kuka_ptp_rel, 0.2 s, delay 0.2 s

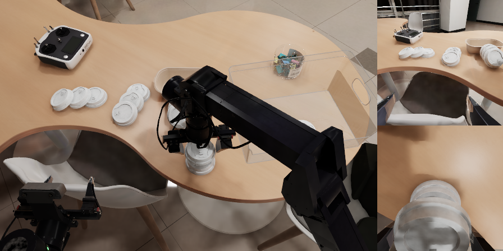R joints 42 136 128 -80 1 37, 355 5 62, 1 0 -100, 8 -100 0, 81. L joints -5 2 0 -5 -4 3, 246 294 124, 98 -1 -17, -2 -100 -5, 88. Camera 2 2 699, 56 4 -83, 1 -100 -5

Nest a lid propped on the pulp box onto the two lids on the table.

R: PTP_REL {A1 0.08, A2 -0.42, A3 -2.08, A4 1.82, A5 0.02, A6 0.03}
R: GRIP(66.2)
